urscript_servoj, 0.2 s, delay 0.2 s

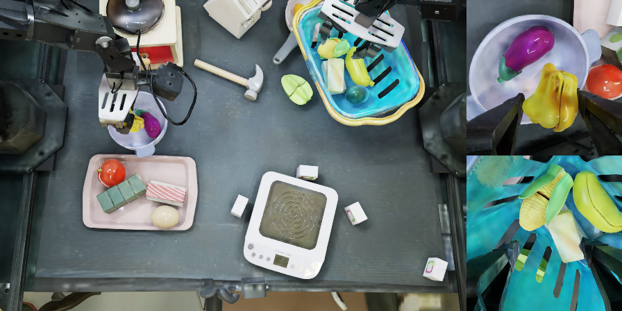R joints -29 -8 36 -2 54 89, 146 -191 94, 9 10 -99, -42 -90 -13, 58. L joints 13 -10 43 -18 60 25, -1 228 74, -28 0 -96, -96 6 28, 49. Camera -273 27 848, 25 -1 -97, 1 -100 1
servoj([-0.4983, -0.1310, 0.6224, -0.0436, 0.9356, 1.5607]) # right
rq_move(14) # right
servoj([0.2286, -0.1789, 0.7535, -0.3127, 1.0536, 0.4315]) # left
rq_move(51) # left

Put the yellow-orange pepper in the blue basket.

servoj([-0.4297, -0.2500, 0.5501, -0.0285, 0.9826, 1.6044]) # right
rq_move(10) # right
servoj([0.2493, -0.2712, 0.7308, -0.3500, 0.9950, 0.4478]) # left
rq_move(80) # left
